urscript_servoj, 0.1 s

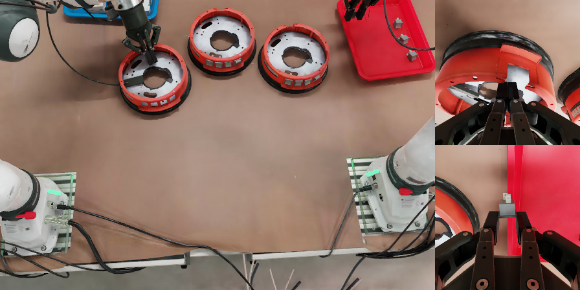R joints 26 13 -22 -125 7 129 -5, 517 -479 113, -13 2 -99, 8 -100 -3, 24. L joints -35 31 7 -107 -31 116 -40, 434 182 58, -44 -20 -87, 49 -87 -5, 0. Camera -249 8 1085, 34 -2 -94, -7 -100 0
servoj([0.4538, 0.2315, -0.3875, -2.1739, 0.1237, 2.2577, -0.0866]) # right
rq_move(181) # right
servoj([-0.6036, 0.5491, 0.1254, -1.8662, -0.5436, 2.0240, -0.6897]) # left
rq_move(254) # left

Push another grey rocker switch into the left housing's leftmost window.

servoj([0.5194, 0.1528, -0.3713, -2.2704, 0.0763, 2.3065, 0.0566]) # right
rq_move(255) # right
servoj([-0.5901, 0.5654, 0.1089, -1.8683, -0.5850, 2.0537, -0.6439]) # left
rq_move(255) # left
